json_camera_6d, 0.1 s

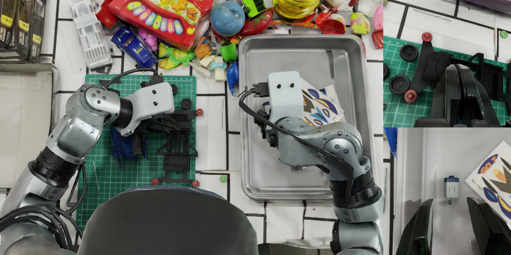R 145 -24 698, -3 -29 96, 100 -5 1, 32. L -32 0 697, 73 20 65, 10 91 -40, 0. Camera 734, 0 -17 -98
{"right": {"position": [0.145, -0.024, 0.698], "rotation": [-0.045, -0.955, -0.293, 0.999, -0.051, 0.014], "gripper": 0.032}, "left": {"position": [-0.032, 0.000, 0.697], "rotation": [0.677, -0.357, -0.644, 0.103, 0.912, -0.398], "gripper": 0.000}}

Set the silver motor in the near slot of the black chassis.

{"right": {"position": [0.147, -0.031, 0.709], "rotation": [-0.042, -0.975, -0.216, 0.999, -0.046, 0.010], "gripper": 0.031}, "left": {"position": [-0.032, 0.000, 0.697], "rotation": [0.676, -0.358, -0.644, 0.104, 0.912, -0.397], "gripper": 0.000}}
